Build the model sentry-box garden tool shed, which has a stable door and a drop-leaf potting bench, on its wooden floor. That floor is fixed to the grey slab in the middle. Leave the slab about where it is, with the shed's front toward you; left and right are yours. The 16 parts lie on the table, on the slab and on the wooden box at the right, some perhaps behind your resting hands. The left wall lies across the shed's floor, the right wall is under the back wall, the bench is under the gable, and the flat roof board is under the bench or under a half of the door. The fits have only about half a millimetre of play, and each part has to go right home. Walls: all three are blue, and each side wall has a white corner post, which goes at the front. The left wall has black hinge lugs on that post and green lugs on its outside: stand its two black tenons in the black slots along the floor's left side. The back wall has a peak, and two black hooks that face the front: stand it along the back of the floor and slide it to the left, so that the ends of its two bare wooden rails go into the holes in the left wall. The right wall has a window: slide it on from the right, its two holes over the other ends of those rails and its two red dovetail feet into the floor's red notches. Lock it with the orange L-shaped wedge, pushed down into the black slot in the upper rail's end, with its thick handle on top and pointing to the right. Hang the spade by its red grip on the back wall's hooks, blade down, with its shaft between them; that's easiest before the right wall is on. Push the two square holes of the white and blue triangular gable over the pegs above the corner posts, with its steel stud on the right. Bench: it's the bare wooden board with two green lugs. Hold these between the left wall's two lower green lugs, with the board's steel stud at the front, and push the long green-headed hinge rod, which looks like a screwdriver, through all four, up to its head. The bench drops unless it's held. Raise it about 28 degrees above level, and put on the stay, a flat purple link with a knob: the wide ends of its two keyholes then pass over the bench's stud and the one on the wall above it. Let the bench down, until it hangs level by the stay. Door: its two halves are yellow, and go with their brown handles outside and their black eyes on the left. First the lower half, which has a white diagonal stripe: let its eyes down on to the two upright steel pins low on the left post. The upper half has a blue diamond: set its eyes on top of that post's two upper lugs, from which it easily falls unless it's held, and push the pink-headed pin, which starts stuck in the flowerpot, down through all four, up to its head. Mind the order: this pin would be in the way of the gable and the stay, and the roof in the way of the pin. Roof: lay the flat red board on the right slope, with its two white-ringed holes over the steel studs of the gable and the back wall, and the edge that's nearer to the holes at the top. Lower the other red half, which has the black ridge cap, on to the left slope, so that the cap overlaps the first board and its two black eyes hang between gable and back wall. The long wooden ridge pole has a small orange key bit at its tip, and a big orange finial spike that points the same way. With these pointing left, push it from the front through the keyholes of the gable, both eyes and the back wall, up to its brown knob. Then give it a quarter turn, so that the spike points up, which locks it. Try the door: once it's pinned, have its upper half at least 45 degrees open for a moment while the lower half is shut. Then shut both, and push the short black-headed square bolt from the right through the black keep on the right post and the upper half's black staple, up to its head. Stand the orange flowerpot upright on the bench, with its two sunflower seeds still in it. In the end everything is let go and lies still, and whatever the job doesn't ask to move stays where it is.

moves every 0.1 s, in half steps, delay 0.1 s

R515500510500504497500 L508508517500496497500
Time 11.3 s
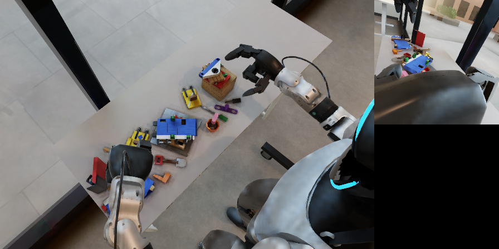C565 R534636351406513467465468588100e600637305 L468637281482598497528508596098e492615221

R529498522502506493500 L518516536501494496500
R561494546503514486500 L536532571502486490491
R587490564505518482500 L551544598503480486491
R603488575503524480500 L559554618503474483490
R606484578503524480500 L563562626500472483493
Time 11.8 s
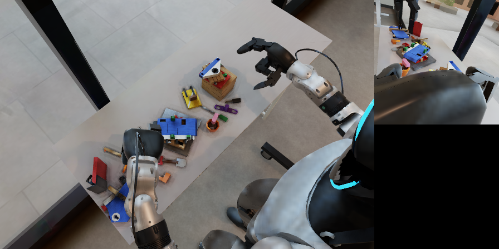C565 R545636358406523475468469590100e604633307 L476643295491600500521502598092e494622232

R585484565503520486500 L560562623499472484500
R563490548502516490500 L553560615497470486500
R534492526501510496500 L544546588499480490500
R518494513 L526538558496484496500
R508494506 L511518528499494501500
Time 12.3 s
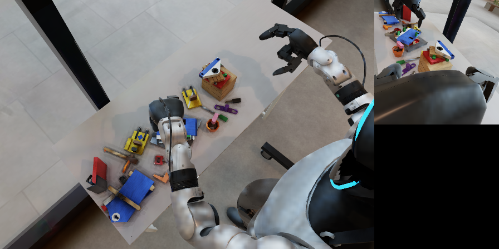C565 R558635368407532485475471592100e608628309 L488655320506600501501499600087e503628254

R508494506 L507506516
R508494506 L504496507500504506500
R506496503 L504494507500504506500
L507492507501506507500
L507492507503504506500
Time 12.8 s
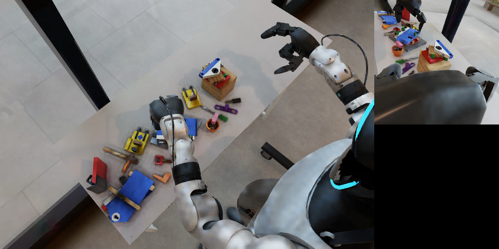C565 R560634369407533486476470592100e609628309 L488657322507600500497500600087e505628258

L507494507501504504500
L504496504
hold
hold
hold
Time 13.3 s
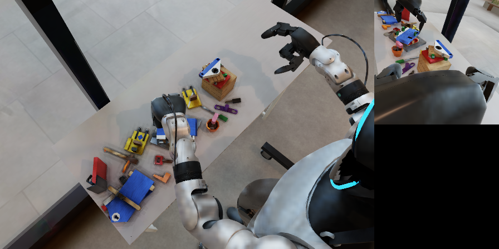C565 R560634369406533486476470593100e609628309 L489656323504600500499500600087e505627258

hold
L500512500
L501522499
L500538500
L501542499
L500536497
L500526497
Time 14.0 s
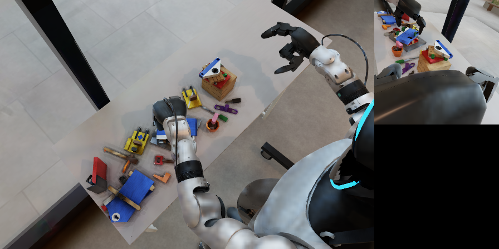C565 R560634369406533486476470592100e609628309 L489661323504600501499499600087e506628259

L500522497
L500516497499502499481
L501508499499502499481
L500504500500502500486
L500500500501500499495
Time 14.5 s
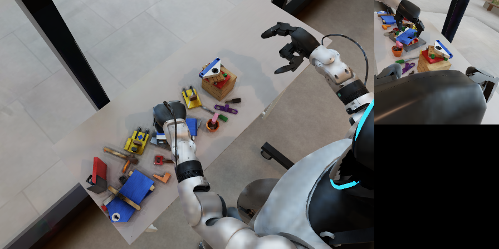C565 R560634369406533486476470592100e609628309 L489665323505600500499500600072e507628259

hold
hold
hold
L501502501500500500474
L500502500500500500474
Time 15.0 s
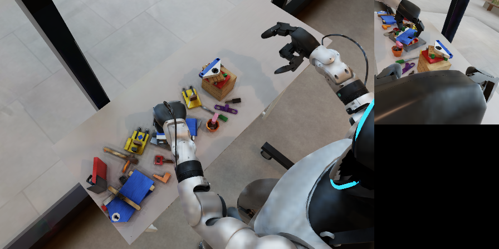C565 R560634369406533486476470592100e609628309 L489665323504600500499500600068e507628259

L499502499500500500479
L500500500500500500479
L501502499500500500479
L501496499
L499490499
L499478499
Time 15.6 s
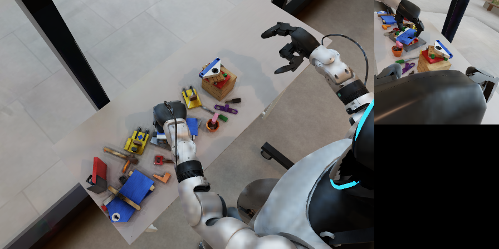C565 R560634369406533486476470592100e609628309 L489664323505600501500499600067e507628259

L499468499
L499476499
L496488499
L496496499
L496498499
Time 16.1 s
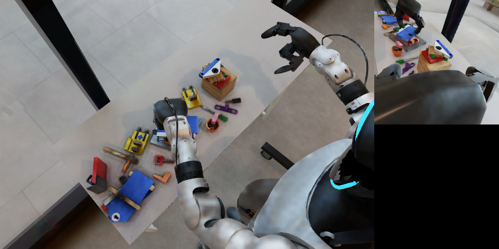C565 R560634369406533486476470592100e609628309 L490660323504600501501499600067e506628258

L494498497
L496498499
hold
hold
hold
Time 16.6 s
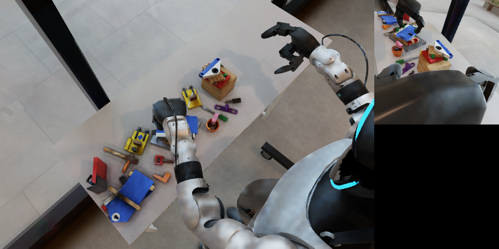C565 R560634369406533486476470592100e609628309 L489660323504600501500499600067e506628258

hold
L500498500503498497490e499500499
L500494503510494490490e497502494
L501486504520488481490e496506487
L501476504527482471490e495508480
L500466503536476462490e493510473
L497460500540472458490e492512469
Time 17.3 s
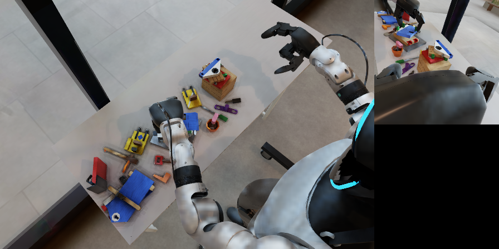C565 R560634369406533486476470592100e609628309 L489658323516598513490489599067e505629255

L494458494543468453490e494512465
L494456491540466450490e492512463
L493458484538466450490e494510462
L495462480533468451490e494508462
L498468477529472452490e495508463
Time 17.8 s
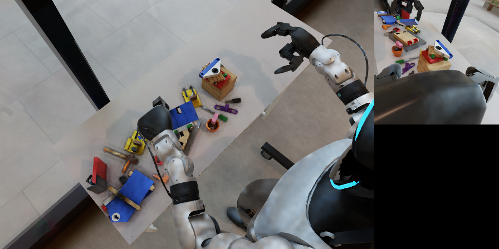C565 R560634369406533486476470592100e609628309 L487651319541579546459471586067e504632248

L499474479522476457490e496506467
L502478482518482464490e498504474
L502484484512486472490e499502479
L499490487506490483490e499502484
L499494493503496492490e499500493
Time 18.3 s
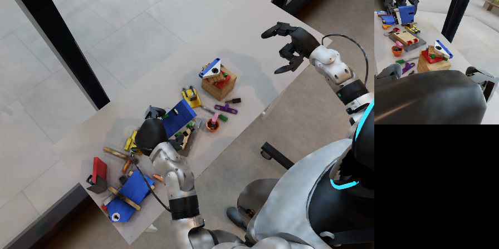C565 R560634369406533486476470592100e609628309 L487648314552559562439475575067e503633241

L497498497
L496500499
L496500499
L496500499
L496500499
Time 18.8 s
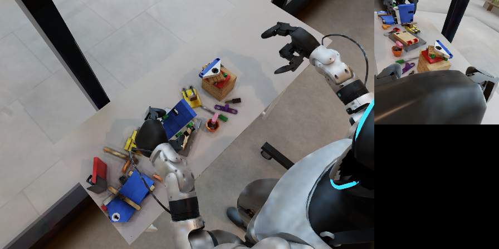C565 R560634369406533486476470592100e609628309 L487647314553557563437476574067e503633240

hold
L499500493513486482490
L499500487526474464490
L499498484536466451490
L496494487540464450490
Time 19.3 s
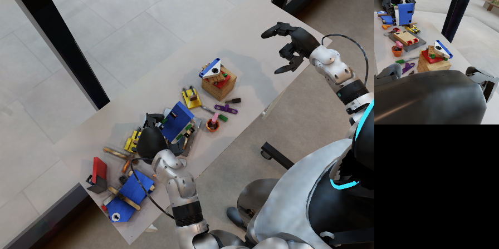C565 R560634369406533486476470592100e609628309 L487649311552544573427480565067e507636239

L499498487540466450490
L497506486539466448490
L499510490533472457490
L500516492527478465490
L503514497519488479490
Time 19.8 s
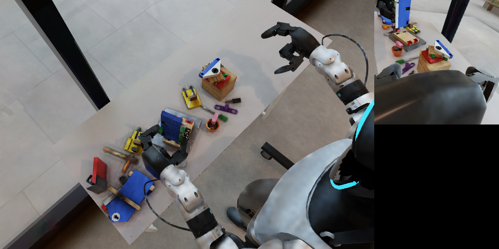C565 R560634369406533486476470592100e609628309 L486652307538504592408496538067e519641237

L506512500510494487490
L510504504504500496490
L513502504
L513500504
L513500504
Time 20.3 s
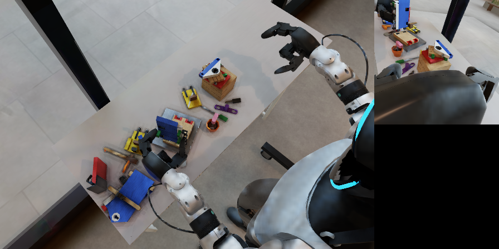C565 R560634369406533486476470592100e609628309 L485654306533497595405500533067e522642237

L513500507
L513500507
L511500506
L508500503
L504498501
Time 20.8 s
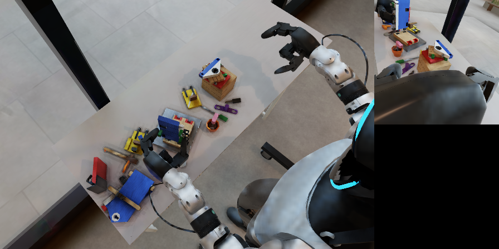C565 R560634369406533486476470592100e609628309 L486655307534497594406500534067e522642237

hold
hold
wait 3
L501504499500502500490
L501508499501504499490
L501512499
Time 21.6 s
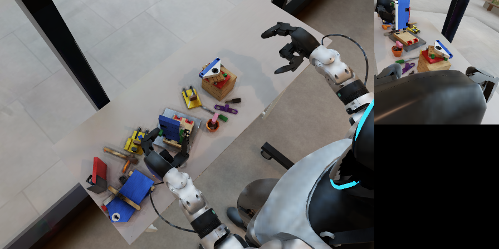C565 R560634369406533486476470592100e609628309 L487654307534496594406500534067e522642237

L500516500
L499512501
L499510501
L499508501
L499510501
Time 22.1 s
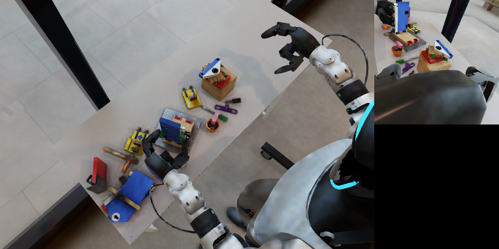C565 R560634369406533486476470592100e609628309 L487657307535495593406501535067e522642237

L499512501
L500514500
L500514500
L500516500
L500512500
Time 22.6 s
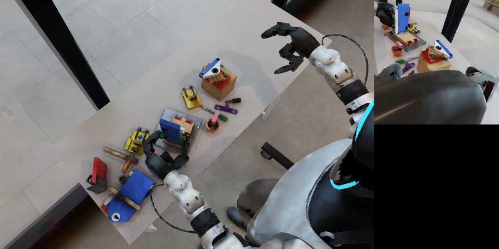C565 R560634369406533486476470592100e609628309 L487659307535495594406501535067e522642238

L500506500
hold
hold
hold
hold
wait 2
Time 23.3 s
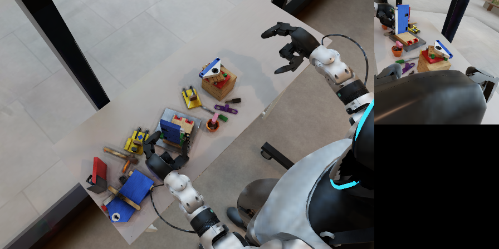C565 R560634369406533486476470592100e609628309 L487660307535495593406501535067e522642238

hold
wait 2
L499502499499500501530
L499502499499500501530
L499502499500500500520
L500496500503498500514
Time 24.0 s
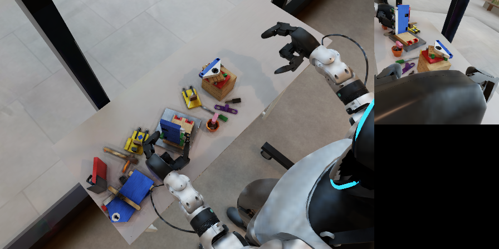C565 R560634369406533486476470592100e609628309 L487661307536496593407501536078e522642238

L500496500503498500510
L499496501501500501507
L499498499500500500506
L500498500500500500505
hold
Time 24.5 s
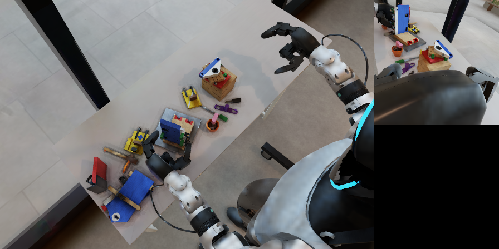C565 R560634369406533486476470592100e609628309 L487660307536495593407501536086e522642238

hold
L497500491
L495498486
L488492470497500500500
L481488457494500503500
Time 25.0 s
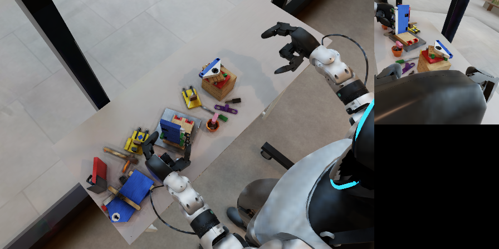C565 R560634369406533486476470592100e609628309 L487660305536496593407500536086e521642237

L471490450476502512500
L465494450459504521500
L458506451433504534500
L461516454417506541500
L456518451409506547500
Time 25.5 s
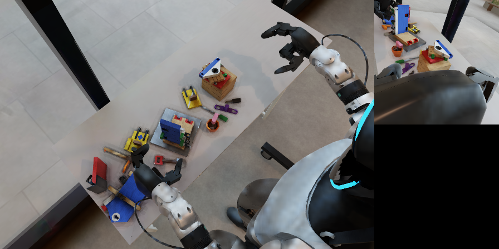C565 R560634369406533486476470592100e609628309 L480658295538528588408498540087e515639229

L453518448406506546500
L449522444404504548500
L446522441404502548500
L450524440407500548500
L452524441410500545500
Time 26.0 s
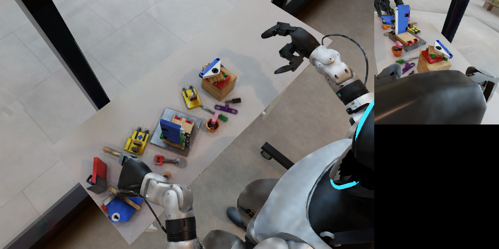C565 R560634369406533486476470592100e609628309 L472659287522587544414497550087e500630232

L457516453431500538500
L463512458450498529500
L475506471471496516500
L476496484488496511500
L480492491498494507500
